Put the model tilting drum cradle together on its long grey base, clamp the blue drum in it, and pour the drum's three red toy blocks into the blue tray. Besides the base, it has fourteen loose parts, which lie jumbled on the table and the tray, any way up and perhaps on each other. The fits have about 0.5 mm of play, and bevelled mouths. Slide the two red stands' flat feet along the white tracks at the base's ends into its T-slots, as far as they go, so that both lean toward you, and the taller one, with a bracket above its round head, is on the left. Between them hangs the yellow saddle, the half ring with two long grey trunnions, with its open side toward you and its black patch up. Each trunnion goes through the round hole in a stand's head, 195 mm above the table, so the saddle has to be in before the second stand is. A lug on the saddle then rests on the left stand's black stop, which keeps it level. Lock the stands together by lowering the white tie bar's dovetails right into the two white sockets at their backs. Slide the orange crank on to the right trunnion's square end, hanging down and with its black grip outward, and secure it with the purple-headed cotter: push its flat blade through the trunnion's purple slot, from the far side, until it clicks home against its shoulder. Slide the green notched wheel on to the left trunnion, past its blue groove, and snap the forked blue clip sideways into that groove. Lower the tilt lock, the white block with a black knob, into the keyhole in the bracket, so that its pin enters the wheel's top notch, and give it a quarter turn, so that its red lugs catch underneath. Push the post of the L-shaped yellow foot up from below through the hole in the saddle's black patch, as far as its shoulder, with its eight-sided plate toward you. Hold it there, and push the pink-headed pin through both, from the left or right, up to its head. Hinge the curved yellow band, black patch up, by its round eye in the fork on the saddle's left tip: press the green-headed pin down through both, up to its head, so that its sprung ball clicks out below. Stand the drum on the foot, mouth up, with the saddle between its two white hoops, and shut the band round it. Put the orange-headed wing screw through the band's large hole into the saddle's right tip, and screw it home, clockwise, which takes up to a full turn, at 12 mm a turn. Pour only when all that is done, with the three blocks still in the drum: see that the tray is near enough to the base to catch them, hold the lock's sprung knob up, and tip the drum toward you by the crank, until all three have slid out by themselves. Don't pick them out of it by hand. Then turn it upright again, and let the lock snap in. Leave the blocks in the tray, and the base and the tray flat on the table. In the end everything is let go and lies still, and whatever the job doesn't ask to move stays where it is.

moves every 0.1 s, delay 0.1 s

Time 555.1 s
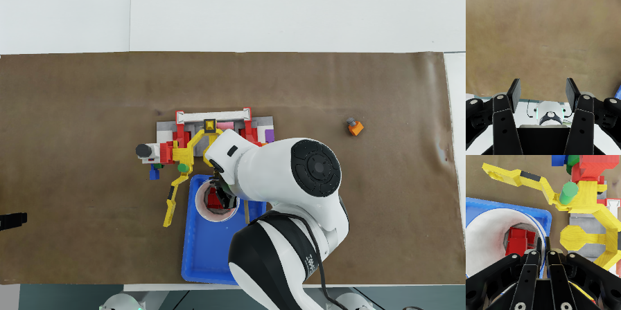C583 R489651253457590497492500600007e592579162 L381637231499600500600501510058e372583113

R491501517500503500493
R492501516500503499493
R492501515500503499493
R492501515500503499493
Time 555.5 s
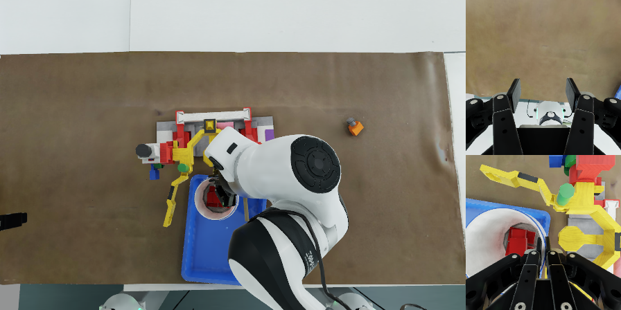C583 R489651254457590497493500600007e592579163 L381637231499600500600501510058e372583113

R492502514
R493502511
R495502507
R497500503
